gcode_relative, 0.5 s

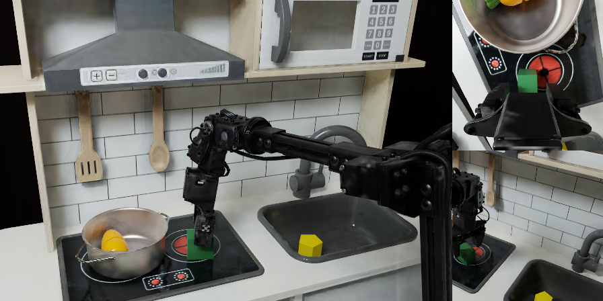R 355 106 50, 5 12 -99, 94 -35 0, 49. Camera -193 332 420, 84 -40 -38, -42 -91 3

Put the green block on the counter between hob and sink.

G91 G1 X-0.1 Y1.6 Z-14.8 A0.0 B0.1 C0.0 S8.7
